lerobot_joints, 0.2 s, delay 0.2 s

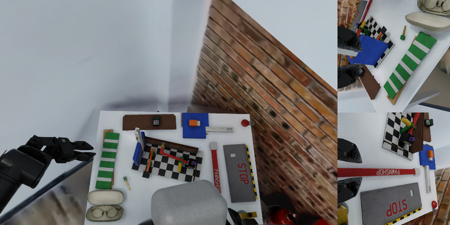R joints -24 -83 125 -140 -35 -35 -65, 137 -218 96, 70 13 -70, 5 -99 -13, 27. L joints -75 102 -81 -119 -124 -34 50, 351 350 225, 20 -56 -80, 85 51 -15, 24. Camera 75 47 1248, 41 -1 -91, 1 -100 2
{"right_j1.pos": -23.6, "right_j2.pos": -82.8, "right_j3.pos": 124.8, "right_j4.pos": -139.9, "right_j5.pos": -35.1, "right_j6.pos": -34.7, "right_j7.pos": -65.4, "right_grip.pos": 30, "left_j1.pos": -74.9, "left_j2.pos": 102.1, "left_j3.pos": -81.0, "left_j4.pos": -119.5, "left_j5.pos": -123.9, "left_j6.pos": -33.5, "left_j7.pos": 50.4, "left_grip.pos": 26}

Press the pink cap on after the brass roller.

{"right_j1.pos": -14.3, "right_j2.pos": -77.9, "right_j3.pos": 123.9, "right_j4.pos": -127.6, "right_j5.pos": -24.0, "right_j6.pos": -42.7, "right_j7.pos": -73.0, "right_grip.pos": 30, "left_j1.pos": -74.9, "left_j2.pos": 102.1, "left_j3.pos": -81.0, "left_j4.pos": -119.5, "left_j5.pos": -123.9, "left_j6.pos": -33.5, "left_j7.pos": 50.4, "left_grip.pos": 27}
